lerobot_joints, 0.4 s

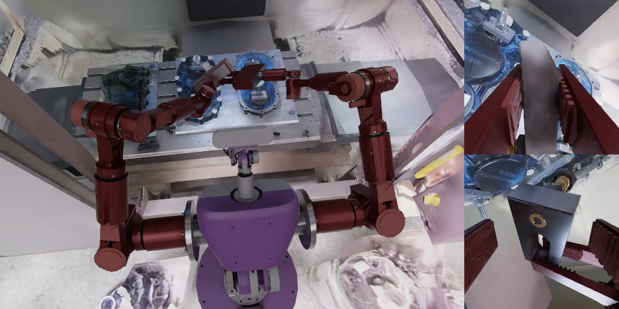R joints 76 98 -67 -80 -82 36 67, 642 15 245, 37 86 -35, -80 48 35, 67. L joints 91 -103 -111 -88 -66 18 -157, 668 57 268, 84 -10 -53, 22 -84 49, 20. Camera -166 48 1099, 45 -3 -89, -10 -99 -2
{"right_j1.pos": 75.9, "right_j2.pos": 97.8, "right_j3.pos": -67.2, "right_j4.pos": -80.4, "right_j5.pos": -82.1, "right_j6.pos": 36.1, "right_j7.pos": 66.7, "right_grip.pos": 73, "left_j1.pos": 90.7, "left_j2.pos": -103.2, "left_j3.pos": -110.5, "left_j4.pos": -88.0, "left_j5.pos": -65.8, "left_j6.pos": 18.4, "left_j7.pos": -157.0, "left_grip.pos": 21}

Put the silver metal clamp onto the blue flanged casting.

{"right_j1.pos": 74.7, "right_j2.pos": 96.6, "right_j3.pos": -64.7, "right_j4.pos": -79.6, "right_j5.pos": -83.5, "right_j6.pos": 33.9, "right_j7.pos": 66.3, "right_grip.pos": 72, "left_j1.pos": 90.7, "left_j2.pos": -103.2, "left_j3.pos": -110.5, "left_j4.pos": -88.0, "left_j5.pos": -65.8, "left_j6.pos": 18.4, "left_j7.pos": -157.0, "left_grip.pos": 0}
